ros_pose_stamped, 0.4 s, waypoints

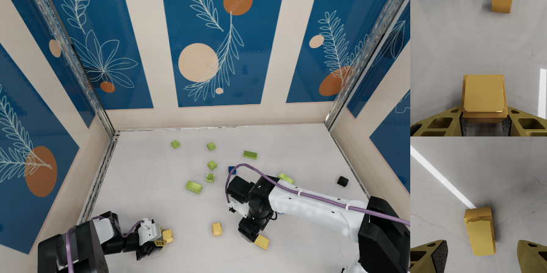R 197 -76 70, -4 -3 -100, 75 -66 -1, 56. L 191 242 25, 25 -80 -54, -95 -30 -1, 29. Camera -56 76 814, 68 0 -74, -2 -100 -3
right_pose: {position: {x: 0.1972, y: -0.0764, z: 0.0696}, orientation: {x: 0.912, y: 0.409, z: -0.025, w: 0.006}}
right_gripper: {position: 0.0562}
left_pose: {position: {x: 0.1910, y: 0.2416, z: 0.0248}, orientation: {x: 0.707, y: -0.522, z: 0.386, w: 0.281}}
left_gripper: {position: 0.0293}

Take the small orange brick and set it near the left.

right_pose: {position: {x: 0.1921, y: -0.0805, z: 0.0719}, orientation: {x: 0.884, y: 0.468, z: 0.001, w: 0.002}}
right_gripper: {position: 0.0560}
left_pose: {position: {x: 0.1903, y: 0.2415, z: 0.0247}, orientation: {x: 0.707, y: -0.522, z: 0.385, w: 0.282}}
left_gripper: {position: 0.0000}
